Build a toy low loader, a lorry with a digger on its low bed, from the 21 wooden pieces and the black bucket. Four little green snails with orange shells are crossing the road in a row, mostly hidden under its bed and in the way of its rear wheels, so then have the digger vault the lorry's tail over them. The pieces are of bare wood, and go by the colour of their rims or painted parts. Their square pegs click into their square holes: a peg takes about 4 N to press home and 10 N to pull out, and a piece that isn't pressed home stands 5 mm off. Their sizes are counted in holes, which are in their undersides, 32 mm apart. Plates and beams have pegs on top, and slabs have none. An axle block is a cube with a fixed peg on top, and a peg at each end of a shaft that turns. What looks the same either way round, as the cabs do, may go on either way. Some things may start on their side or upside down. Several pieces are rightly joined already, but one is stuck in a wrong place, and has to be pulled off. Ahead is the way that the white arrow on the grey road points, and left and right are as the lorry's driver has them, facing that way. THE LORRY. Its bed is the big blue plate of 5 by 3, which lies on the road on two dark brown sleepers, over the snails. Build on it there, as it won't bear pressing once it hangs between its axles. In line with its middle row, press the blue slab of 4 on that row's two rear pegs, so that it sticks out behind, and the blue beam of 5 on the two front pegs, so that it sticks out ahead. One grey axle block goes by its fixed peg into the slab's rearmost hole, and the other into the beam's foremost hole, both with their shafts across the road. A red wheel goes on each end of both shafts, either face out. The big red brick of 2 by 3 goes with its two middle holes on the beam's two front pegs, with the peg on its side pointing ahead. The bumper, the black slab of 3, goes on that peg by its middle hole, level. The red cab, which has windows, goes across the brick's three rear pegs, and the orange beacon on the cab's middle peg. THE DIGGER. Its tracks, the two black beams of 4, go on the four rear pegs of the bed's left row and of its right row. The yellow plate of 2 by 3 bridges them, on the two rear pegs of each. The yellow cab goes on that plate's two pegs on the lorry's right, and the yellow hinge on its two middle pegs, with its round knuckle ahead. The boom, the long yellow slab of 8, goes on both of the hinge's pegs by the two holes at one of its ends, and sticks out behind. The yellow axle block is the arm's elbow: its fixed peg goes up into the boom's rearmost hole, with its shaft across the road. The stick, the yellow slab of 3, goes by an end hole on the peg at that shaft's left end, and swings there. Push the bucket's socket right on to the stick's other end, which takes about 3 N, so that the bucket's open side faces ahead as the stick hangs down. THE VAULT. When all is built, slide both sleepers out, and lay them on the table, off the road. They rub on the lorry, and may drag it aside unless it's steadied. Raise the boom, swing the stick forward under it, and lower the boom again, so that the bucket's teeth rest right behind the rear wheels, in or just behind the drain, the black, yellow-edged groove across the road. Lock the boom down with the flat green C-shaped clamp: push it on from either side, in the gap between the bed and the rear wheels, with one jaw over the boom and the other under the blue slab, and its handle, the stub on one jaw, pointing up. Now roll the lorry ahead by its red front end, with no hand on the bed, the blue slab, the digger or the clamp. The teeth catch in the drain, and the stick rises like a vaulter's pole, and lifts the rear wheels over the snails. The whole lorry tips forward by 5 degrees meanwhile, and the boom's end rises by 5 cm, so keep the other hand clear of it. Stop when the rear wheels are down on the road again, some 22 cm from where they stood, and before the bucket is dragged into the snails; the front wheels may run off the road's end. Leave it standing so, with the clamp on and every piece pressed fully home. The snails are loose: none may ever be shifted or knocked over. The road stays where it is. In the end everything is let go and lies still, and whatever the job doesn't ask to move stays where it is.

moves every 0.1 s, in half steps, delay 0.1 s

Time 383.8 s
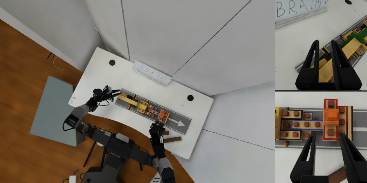C584 R542812223528569566592501460041 L465804280590532529537476410022

R513522502
R513522502
R513520502
R513520502496504499500
